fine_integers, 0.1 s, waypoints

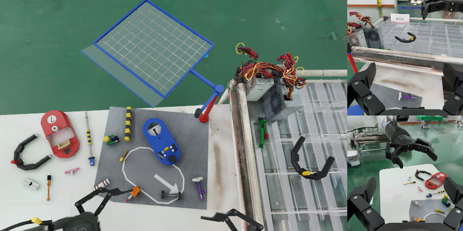R 349 -40 448, 13 98 -12, 99 -13 2, 100. L 400 76 411, 28 -94 -18, -96 -28 -3, 100. Camera 447 23 918, 34 -3 -94, 3 -100 4
34945,-3972,44844,-13899,-12486,-12552,10000,40008,7591,41138,15622,-11944,13286,10000

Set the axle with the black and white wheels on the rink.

34945,-3972,44844,-13899,-12486,-12552,10000,40312,6882,35759,16075,-13208,13123,8414
